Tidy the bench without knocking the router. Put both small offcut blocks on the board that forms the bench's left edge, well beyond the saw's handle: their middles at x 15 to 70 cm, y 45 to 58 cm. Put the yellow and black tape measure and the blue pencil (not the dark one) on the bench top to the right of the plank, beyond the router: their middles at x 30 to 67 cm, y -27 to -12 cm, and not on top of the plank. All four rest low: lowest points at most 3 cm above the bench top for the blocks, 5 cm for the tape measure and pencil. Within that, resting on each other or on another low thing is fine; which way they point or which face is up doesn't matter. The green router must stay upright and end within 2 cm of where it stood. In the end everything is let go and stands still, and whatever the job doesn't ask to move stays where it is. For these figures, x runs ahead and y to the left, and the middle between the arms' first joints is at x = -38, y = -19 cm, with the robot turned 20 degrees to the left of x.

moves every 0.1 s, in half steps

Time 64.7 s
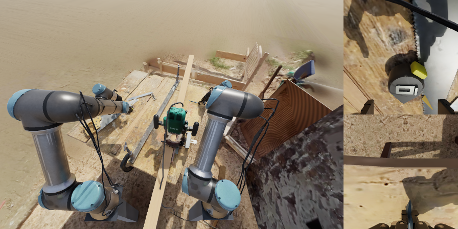C549 R569725477452585522459500409007 L417714454535587536428500570087

hold
hold
hold
R500498500500500500536 L500510500
R500498500500500500536 L499522502
R500496500500500500536 L497534501
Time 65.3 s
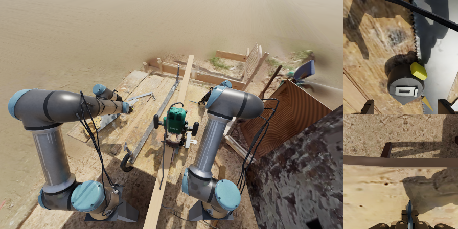C549 R569725477452585522459500409009 L417716455535587536428500570087

R500496500500500500536 L498536499
R500490500500500500531 L498538499
R500482500500500500516 L498538499
R500476500 L498538499
R500472500 L497538501
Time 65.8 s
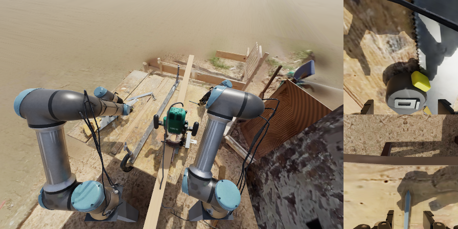C549 R569723477452585522459500409043 L417721455535587536428500570087

R500468500 L498532499
R500468500 L498524499
R499468502 L498518499
R499468502 L498512499
R499466502 L498506499500500500460
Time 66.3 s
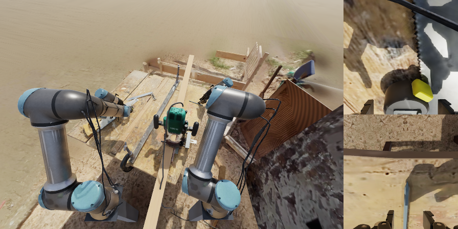C549 R569719476452585522459500409043 L416725455535587536428500570087

R501466503 L498502499500500500460
R501466503 L498500499500500500460
R502466501 L498498499
R502466501 L500496500500500500460
R502468501 L500496500500500500460
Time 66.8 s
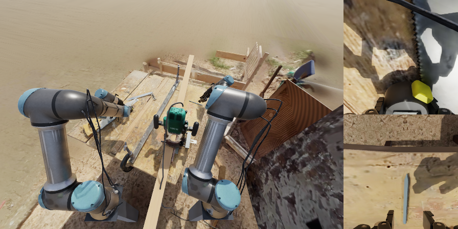C549 R568714477451585522459500409043 L416725455535587536428500570061

R502474501 L500496500500500500460
R501474503 L500484500500500500460
R501472503 L500472500500500500460
R501470503 L500460500
R501470503 L501454503
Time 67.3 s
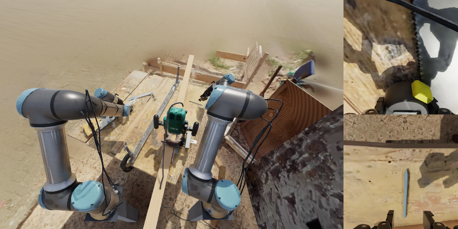C549 R569710477451585522459500409043 L416723454535587535428500570061

R502476501 L501460503
R502484501 L501468504
R500490500 L501476503
R500494500 L501480503
R501496503 L501484503
